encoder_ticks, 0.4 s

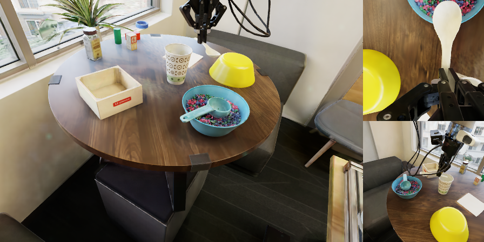R joints -5 31 -1 -62 6 83 34, 660 -32 166, -18 12 -98, 63 77 -2, 9. Camera 420 514 387, 33 -66 -67, -85 -52 10
1992,2400,2042,1339,2120,2994,2431,9

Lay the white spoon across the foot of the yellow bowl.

1950,2402,2040,1343,2085,2983,2251,0
